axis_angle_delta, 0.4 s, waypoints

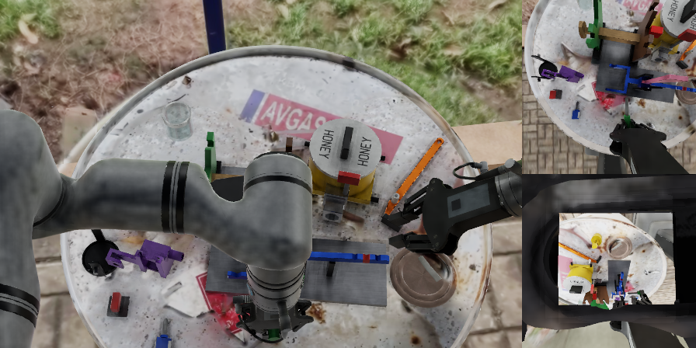R 350 -124 157, 2 67 -75, -100 4 0, 23. L 251 24 62, -2 0 -100, 12 -99 0, 15. Camera 12 29 846, 51 2 -86, 4 -100 0

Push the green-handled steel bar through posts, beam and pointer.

right position: 0.0 0.7 -0.9; rotation: -0.97 -0.22 0.01 1.2; gripper: 2.3
left position: 1.8 -2.7 0.6; rotation: 0.00 -0.15 -0.99 9.4; gripper: 0.0
